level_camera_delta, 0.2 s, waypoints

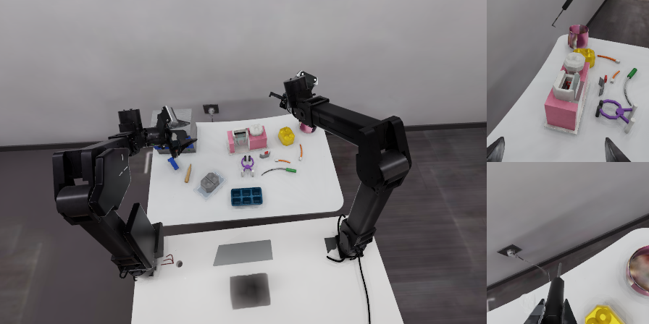R 154 732 619, -1 66 75, 92 30 -26, 11. L -188 726 488, 85 35 39, 42 0 -91, 67. Camera 931, -1 89 46, 100 2 0

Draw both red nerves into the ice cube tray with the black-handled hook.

R393486470461542535489 L500500500501501500501
